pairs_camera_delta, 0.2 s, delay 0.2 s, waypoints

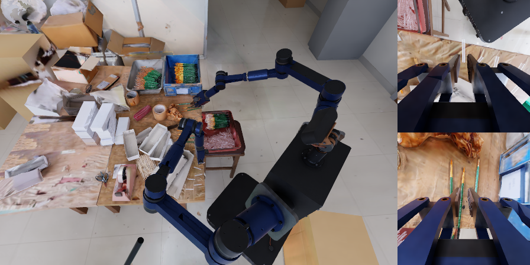R -47 -209 1446, -55 23 80, -21 -97 14, 13. L 4 176 1170, 0 60 80, 20 78 -59, 13. Camera 1077, -1 -60 -80

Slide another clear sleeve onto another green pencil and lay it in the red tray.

R: position x=+5 y=-1 z=+3 rotation rx=-5.0 ry=-0.5 rz=+1.1 grip=+1 | L: position x=-2 y=+0 z=+1 rotation rx=+0.0 ry=+0.2 rz=+0.1 grip=+2
